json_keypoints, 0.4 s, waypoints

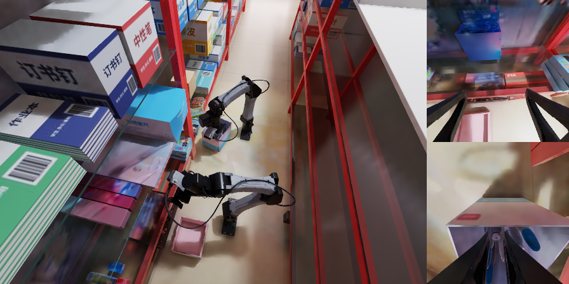R 190 -130 128, -1 -1 -100, 97 -26 0, 26. L 271 356 318, 86 -3 -52, -4 -100 -1, 98. Camera 20 654 1130, 14 -58 -80, -97 -23 0
{"right": {"points": [191.0, -128.4, 248.1, 168.1, -124.2, 128.2, 212.4, -136.0, 128.0]}, "left": {"points": [168.5, 359.3, 379.7, 268.5, 296.7, 316.7, 273.6, 414.8, 318.4]}}

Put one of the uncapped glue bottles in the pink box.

{"right": {"points": [187.7, -132.2, 241.4, 165.6, -127.3, 121.4, 209.0, -139.1, 121.4]}, "left": {"points": [168.5, 359.3, 379.7, 268.6, 296.7, 316.8, 273.6, 414.8, 318.5]}}
